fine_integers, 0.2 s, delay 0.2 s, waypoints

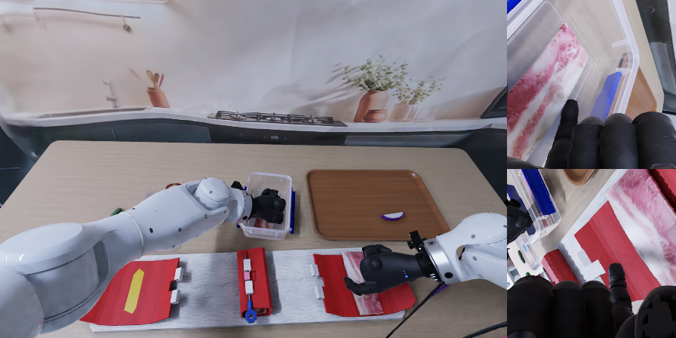R 352 -269 73, 26 -3 -96, 4 -100 4, 68, tips -21 -115 208, -18 -198 199, -10 -146 111, 0 -145 100, 18 -139 91. L 576 -48 30, 50 4 -86, 3 -100 -3, 65, tips -5 108 211, 2 186 205, -2 137 116, 12 137 103, 26 136 94. Camera 84 -9 698, 69 0 -72, -1 -100 0
35220,-26889,7278,30815,672,4100,6779,-2148,-11485,20841,-1804,-19758,19925,-1013,-14553,11111,20,-14526,9993,1779,-13925,9083,57562,-4793,3032,-29946,-304,-8080,6493,-516,10753,21105,170,18579,20484,-181,13686,11575,1207,13718,10288,2626,13576,9393

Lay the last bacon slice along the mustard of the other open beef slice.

35212,-26844,7420,30809,459,4064,6990,-2105,-11522,20834,-1732,-19679,19908,-1013,-14553,11111,20,-14526,9993,1779,-13925,9084,57483,-4553,2792,-29917,-385,-8012,6555,-516,10751,21106,171,18578,20483,-181,13686,11575,1207,13718,10287,2623,13577,9391
